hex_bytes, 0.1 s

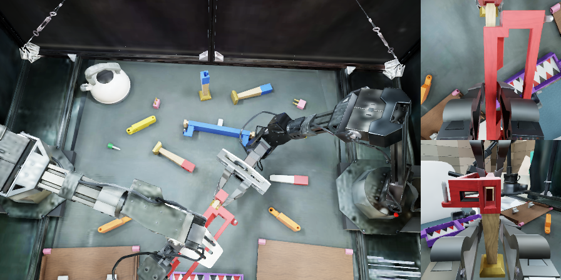R 35 794 136, -62 -1 -79, -79 1 62, 19. L -29 752 53, 1 100 0, 78 0 -62, 14. Camera 924, 1 94 35, 100 -1 0

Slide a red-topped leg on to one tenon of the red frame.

7F27FD803800800800FFF800800800800800800FFF
